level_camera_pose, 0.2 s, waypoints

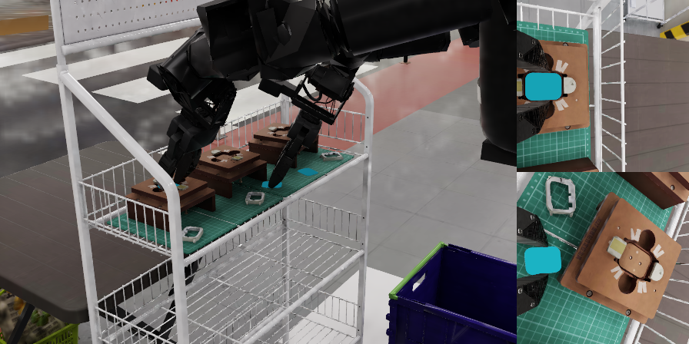R 33 574 1364, -46 89 9, 18 0 98, 33. L -173 520 1225, -38 88 29, 61 0 79, 35. Camera 624, 0 38 93, 100 0 0
R508643591454589509518500598033 L457630556462588529561500579035

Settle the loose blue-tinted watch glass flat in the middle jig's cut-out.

R510637590454588508518500598024 L457630556462588529561500579044
